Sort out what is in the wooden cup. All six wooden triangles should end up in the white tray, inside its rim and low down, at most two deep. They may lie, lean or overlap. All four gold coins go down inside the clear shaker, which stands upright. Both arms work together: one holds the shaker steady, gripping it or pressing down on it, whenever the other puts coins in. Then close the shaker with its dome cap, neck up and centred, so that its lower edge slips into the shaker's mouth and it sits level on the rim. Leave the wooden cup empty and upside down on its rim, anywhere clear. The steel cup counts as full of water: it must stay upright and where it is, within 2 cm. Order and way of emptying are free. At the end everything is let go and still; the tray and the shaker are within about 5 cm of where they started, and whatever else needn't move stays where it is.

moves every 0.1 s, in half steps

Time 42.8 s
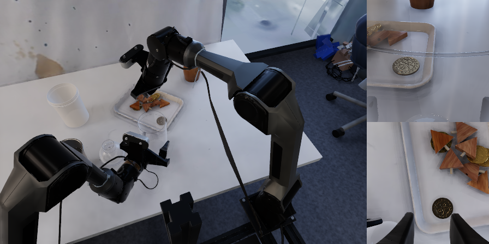C554 R475635378473594523560498580027 L478670354535535587593500462082

R504488500499508503500
R511472503498522508500
R518462504497532511500
R525454504496540514500
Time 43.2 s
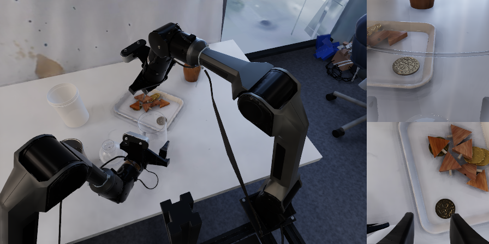C554 R475630377470592525568502573027 L478670354535535587593500462082

R531452506496544514500
R529482507491540505505
R529512507487534498505
R525554507484526488509
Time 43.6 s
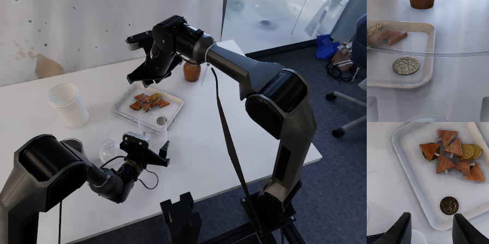C554 R477625378469591528580509559031 L478670354535535587593500462082

R521584509481518483507
R518580508484512484500
R517590506482510480507
R518596504482510480506
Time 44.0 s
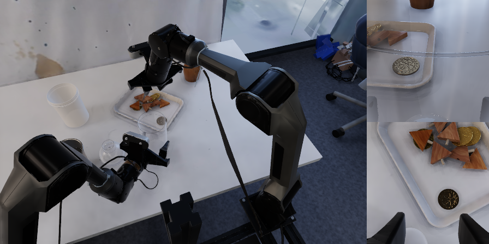C554 R478634379476594524585509552041 L478670354535535587593500462082

R518582504483510482500
R518586504483510482507
R518586504483510482507
R518580504483508482500
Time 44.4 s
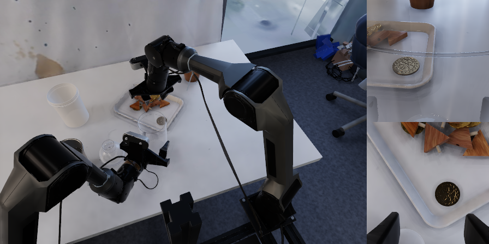C554 R478648379484597516588506548050 L478670354535535587593500462082

R518572504486508483506
R518560504488506486505
R515550503489506488500
R515544503491506489500
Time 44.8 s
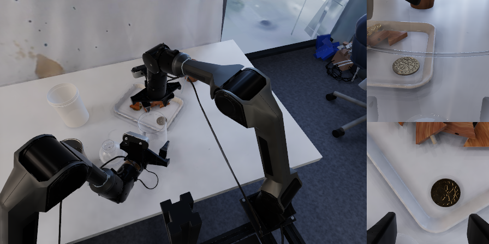C554 R478656379489599511589505546055 L478670354535535587593500462082

R515538503491506489500
R515532503492506491500
R514530501492504491500
R516528500492504491500
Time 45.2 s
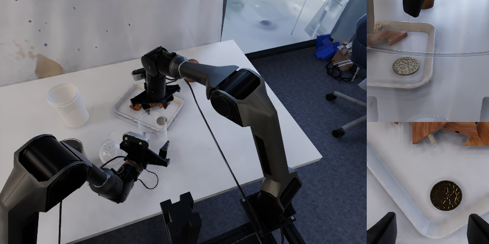C554 R478659380491599509590504544055 L478670354535535587593500462082

R517530502492504491500
R516528500492504491500
R516524500493504492500
R516518500496504493500
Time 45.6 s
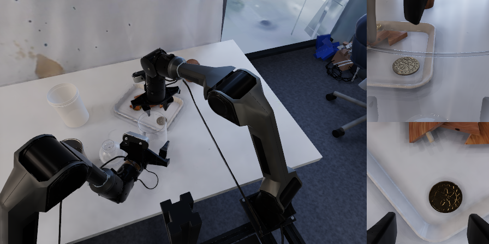C554 R478662380493599508590503543055 L478670354535535587593500462082

R516514500496502493500
R516512500496502493500
R518512499496502493500
R516512500496502493500
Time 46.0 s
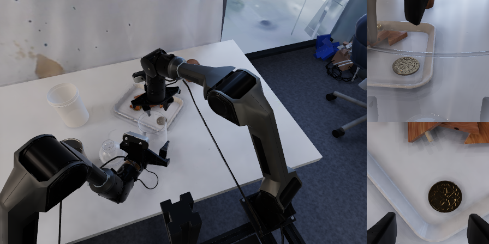C554 R478662380493599507590503543055 L478670354535535587593500462082

R513512499497502495500
R511508499
R507504501
R504502500
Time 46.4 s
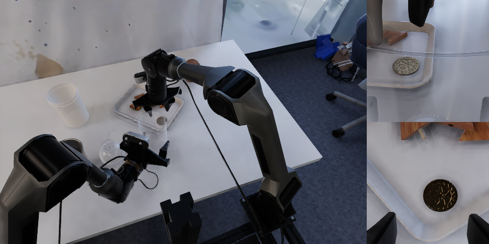C554 R480663380495600507591502542055 L478670354535535587593500462082

R503502498
hold
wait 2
R503510496499498498500
R505514497
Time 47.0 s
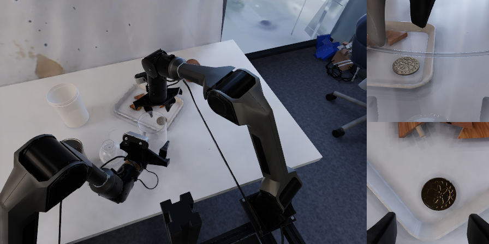C554 R480664379496600506591501542055 L478670354535535587593500462082

R507518496498496497500
R505518497
R503518498499496498500
R504518500499494498500
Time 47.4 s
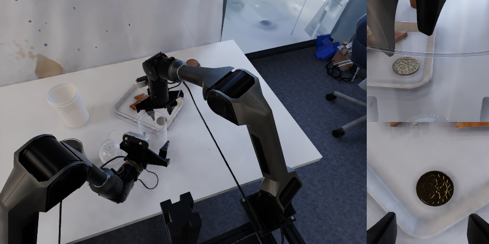C554 R482666378498600504591500542055 L478670354535535587593500462082

R501516502
R499510503
R496506505
R494502506
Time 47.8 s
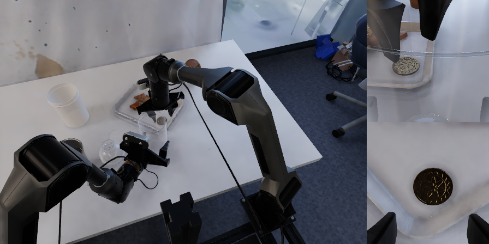C554 R483668378499600503590499543055 L478670354535535587593500462082

R495500507
R495500507
R495500507
R496500505
R497500504
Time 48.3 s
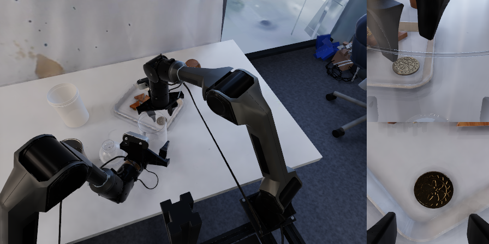C554 R482668378498600504590500544055 L478670354535535587593500462082

hold
hold
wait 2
R496510505497504499500
R494520510496506497500
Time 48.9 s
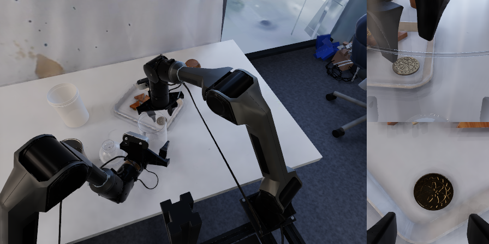C554 R482669379499600503590500545055 L478670354535535587593500462082

R492528514496510497500
R492528514497510499500
R492518511497508499500
R493514508500506500500
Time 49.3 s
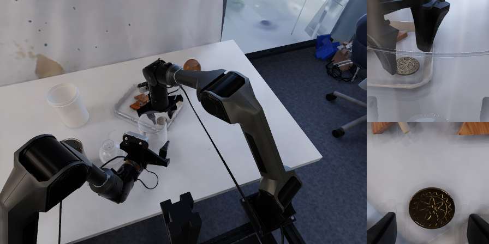C554 R482675380501600501591499542055 L478670354535535587593500462082

R494512506
R493512504
R495512503
R496514500
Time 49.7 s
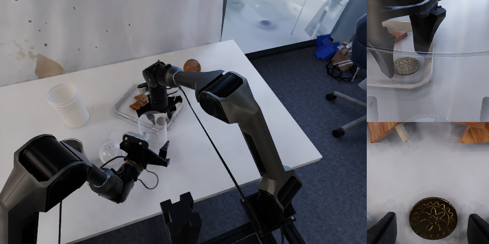C554 R481677381500600502591499541055 L478670354535535587593500462082

R497516499
R499518498
R499516498
R498510497
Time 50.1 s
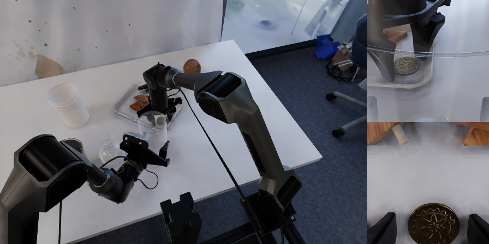C554 R481679381500600502591499541055 L478670354535535587593500462082

R498506497
R498508497500502500474
R498506497500502500474
R500508496499502498486
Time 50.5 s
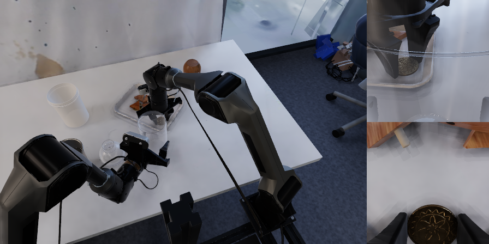C554 R481679381499600503591499541037 L478670354535535587593500462082

R502508495497502499492
R502506495497502499492
R502506495499502498492
R503506496
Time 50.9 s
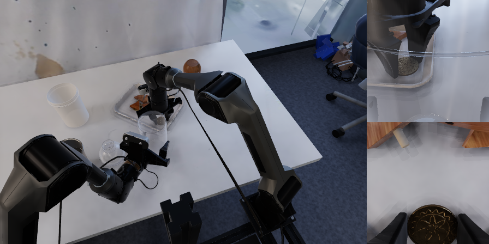C554 R481679381499600503592499540037 L478670354535535587593500462082

R501506497
R500506496
R500506496
R501506497
R501504497
R501504497
R501504497
R501494497
R501484497
R502454499501496502490
R501424502504494503490
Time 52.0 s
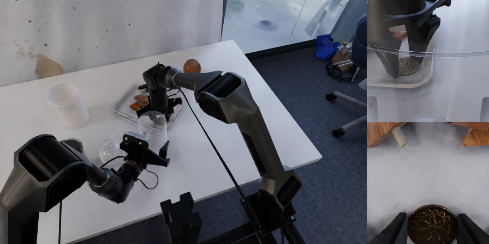C554 R481678381500600502592499540037 L478670354535535587593500462082

R501388511512484509490
R498358522520476516490
R495342532529470523490
R502342536532468524490
